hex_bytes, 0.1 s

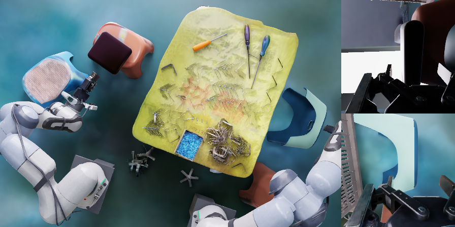R 800 1653 -95, -14 98 12, 90 17 -40, 88. L -385 1771 207, 57 4 82, -3 100 -3, 88. Camera 1592, 0 100 0, 100 0 0

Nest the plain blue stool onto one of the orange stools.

7F48188AC80486B7F10007FA80585C82A7EE802000
